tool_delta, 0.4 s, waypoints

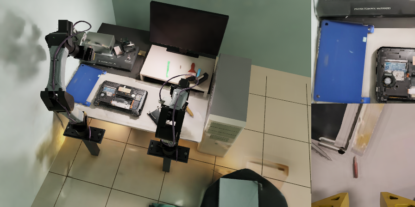R 110 1225 651, -2 100 4, 53 -2 85, 25. L -366 978 854, 11 88 46, 98 -1 -22, 94. Camera 1284, 0 86 51, 100 0 0

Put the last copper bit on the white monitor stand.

R497486551503503500499 L500500500
